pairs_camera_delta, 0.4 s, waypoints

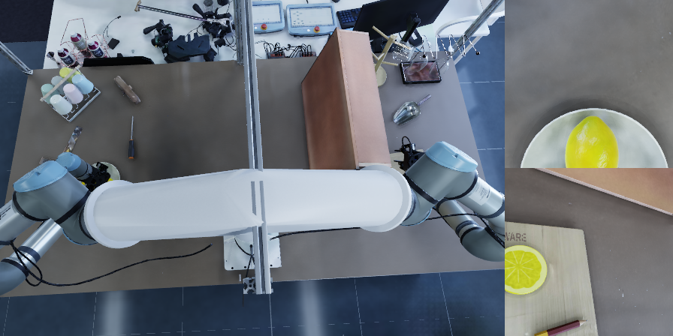R 705 -59 1640, -37 -16 92, 1 -99 -17, 48. L -712 67 1589, 1 30 95, -46 85 -27, 87. Camera 1633, 0 -31 -95

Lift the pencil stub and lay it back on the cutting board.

R: position x=-6 y=-4 z=+9 rotation rx=+4.4 ry=+8.1 rz=-23.3 grip=-1 | L: position x=+0 y=+0 z=+0 rotation rx=-0.1 ry=-0.1 rz=-0.1 grip=-1
